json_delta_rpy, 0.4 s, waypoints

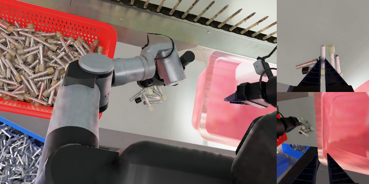R 263 -226 266, 1 26 -97, -2 -96 -26, 26. L 314 3 31, 0 0 -100, 46 -89 0, 11. Camera 98 208 966, 18 -18 -97, 16 -96 21

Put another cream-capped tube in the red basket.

{"right": {"position": {"x": 0.2, "y": 0.1, "z": 0.0}}, "left": {"position": {"x": 0.1, "y": 2.3, "z": 40.6}, "rotation": {"roll": 0.2, "pitch": 0.0, "yaw": -0.7}, "grip": 0.00}}
